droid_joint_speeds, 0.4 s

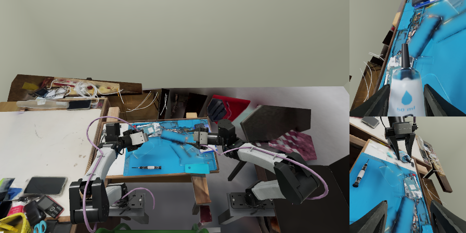R joints 33 78 34 24 -42 -46, 248 -13 206, 22 95 -25, 85 -6 52, 49. L joints 4 64 33 -19 39 73, 284 225 142, 54 -59 -60, -83 -29 -47, 39. Camera -178 40 989, 57 2 -82, 0 -100 -2

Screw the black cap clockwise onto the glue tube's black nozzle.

[-0.07, -0.10, 0.00, -0.13, -0.07, -0.03, 0.45, 0.56, 0.12, 0.26, -0.47, -0.15, -0.18, 1.00]
